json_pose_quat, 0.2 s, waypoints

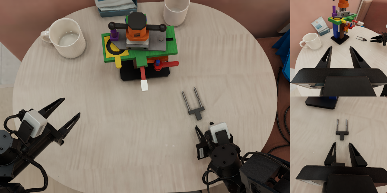R 291 -153 33, 80 21 -57, 25 -97 0, 34. L 336 201 170, 71 -67 -23, -68 -73 2, 53. Camera 159 26 910, 26 -1 -97, -6 -100 0
{"right": {"position": [0.291, -0.153, 0.033], "rotation": [0.059, -0.878, -0.111, -0.462], "gripper": 0.034}, "left": {"position": [0.336, 0.201, 0.170], "rotation": [0.234, 0.732, -0.282, 0.574], "gripper": 0.053}}

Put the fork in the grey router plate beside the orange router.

{"right": {"position": [0.316, -0.146, 0.015], "rotation": [0.060, -0.878, -0.111, -0.462]}, "left": {"position": [0.339, 0.201, 0.172], "rotation": [0.232, 0.730, -0.283, 0.578], "gripper": 0.054}}
